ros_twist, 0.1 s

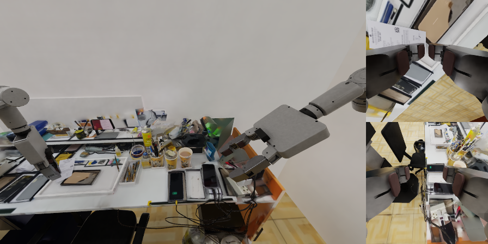R 390 -169 264, -1 71 -70, 100 1 0, 101. L 495 686 57, 0 -1 -100, -78 -63 0, 22. Base. Camera 53 1 635, 87 1 -49, 0 -100 -1

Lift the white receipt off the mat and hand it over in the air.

right_twist: {linear: {x: 0.000, y: 0.000, z: 0.000}, angular: {x: 0.00, y: 0.00, z: 0.00}}
right_gripper: {position: 0.101}
left_twist: {linear: {x: 0.015, y: 0.000, z: -0.037}, angular: {x: 0.00, y: 0.00, z: 0.03}}
left_gripper: {position: 0.030}
cmd_vel: {linear: {x: 0.000, y: 0.000}, angular: {z: 0.00}}
